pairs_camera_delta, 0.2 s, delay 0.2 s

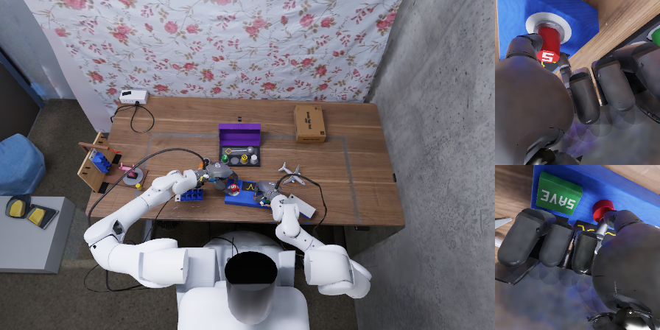R 30 142 1349, -32 53 79, -27 75 -61, 0, tips -48 -160 222, -51 -164 224, -21 -142 134, -1 -145 130, 17 -145 120. L -69 101 1358, 21 58 79, 48 -76 43, 26, tips -75 150 215, -76 188 216, -35 150 115, -16 152 116, 7 158 113. Camera 1306, 2 -49 -87

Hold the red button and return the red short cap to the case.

R: position x=+0 y=+8 z=+11 rotation rx=-0.2 ry=-0.1 rz=+0.0 thumb thumb_x=+0 thumb_y=+1 thumb_z=+0 index index_x=+0 index_y=+0 index_z=+0 middle middle_x=+0 middle_y=+0 middle_z=+0 | L: position x=+0 y=+2 z=+2 rotation rx=-0.2 ry=-0.3 rz=+0.1 grip=-26 thumb thumb_x=+0 thumb_y=+0 thumb_z=+0 little little_x=+0 little_y=+0 little_z=+0
